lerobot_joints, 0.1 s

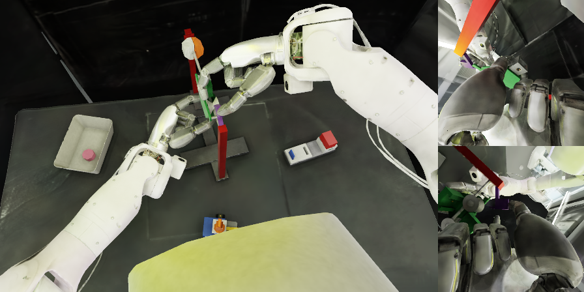R joints 83 -38 20 79 -69 42 9, 472 -13 336, -46 60 -66, -86 -48 16, 37, tips -52 -73 200, -48 -119 199, -27 -77 97, -7 -79 92, 11 -86 82. L joints 50 -31 20 73 -49 -15 24, 532 -8 207, 12 -99 0, 99 12 -8, 30, tips -49 74 196, -49 114 195, -27 78 98, -6 80 93, 13 86 84. Camera 171 32 800, 41 -7 -91, -17 -99 0
{"right_j1.pos": 83.3, "right_j2.pos": -38.3, "right_j3.pos": 20.1, "right_j4.pos": 78.7, "right_j5.pos": -69.3, "right_j6.pos": 41.8, "right_j7.pos": 9.0, "right_grip.pos": 39, "right_thumb_x.pos": -51.9, "right_thumb_y.pos": -72.5, "right_thumb_z.pos": 199.5, "right_index_x.pos": -48.4, "right_index_y.pos": -119.0, "right_index_z.pos": 199.2, "right_middle_x.pos": -27.2, "right_middle_y.pos": -76.9, "right_middle_z.pos": 96.7, "right_ring_x.pos": -7.4, "right_ring_y.pos": -79.1, "right_ring_z.pos": 91.7, "right_little_x.pos": 11.3, "right_little_y.pos": -86.3, "right_little_z.pos": 81.5, "left_j1.pos": 50.4, "left_j2.pos": -31.2, "left_j3.pos": 20.2, "left_j4.pos": 72.8, "left_j5.pos": -48.9, "left_j6.pos": -15.4, "left_j7.pos": 23.8, "left_grip.pos": 31, "left_thumb_x.pos": -48.7, "left_thumb_y.pos": 73.9, "left_thumb_z.pos": 195.6, "left_index_x.pos": -49.0, "left_index_y.pos": 114.2, "left_index_z.pos": 195.5, "left_middle_x.pos": -26.6, "left_middle_y.pos": 77.9, "left_middle_z.pos": 98.5, "left_ring_x.pos": -5.5, "left_ring_y.pos": 79.6, "left_ring_z.pos": 93.5, "left_little_x.pos": 12.5, "left_little_y.pos": 85.5, "left_little_z.pos": 84.1}

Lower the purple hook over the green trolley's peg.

{"right_j1.pos": 83.7, "right_j2.pos": -36.8, "right_j3.pos": 19.7, "right_j4.pos": 76.0, "right_j5.pos": -70.6, "right_j6.pos": 42.1, "right_j7.pos": 10.6, "right_grip.pos": 38, "right_thumb_x.pos": -51.9, "right_thumb_y.pos": -72.5, "right_thumb_z.pos": 199.6, "right_index_x.pos": -48.4, "right_index_y.pos": -119.0, "right_index_z.pos": 199.2, "right_middle_x.pos": -27.2, "right_middle_y.pos": -76.9, "right_middle_z.pos": 96.6, "right_ring_x.pos": -7.5, "right_ring_y.pos": -79.2, "right_ring_z.pos": 91.5, "right_little_x.pos": 11.3, "right_little_y.pos": -86.3, "right_little_z.pos": 81.5, "left_j1.pos": 50.4, "left_j2.pos": -31.2, "left_j3.pos": 20.2, "left_j4.pos": 72.8, "left_j5.pos": -48.9, "left_j6.pos": -15.4, "left_j7.pos": 23.8, "left_grip.pos": 0, "left_thumb_x.pos": -48.8, "left_thumb_y.pos": 73.6, "left_thumb_z.pos": 195.7, "left_index_x.pos": -49.0, "left_index_y.pos": 114.2, "left_index_z.pos": 195.5, "left_middle_x.pos": -26.6, "left_middle_y.pos": 77.9, "left_middle_z.pos": 98.5, "left_ring_x.pos": -5.4, "left_ring_y.pos": 79.5, "left_ring_z.pos": 93.6, "left_little_x.pos": 12.5, "left_little_y.pos": 85.5, "left_little_z.pos": 84.1}
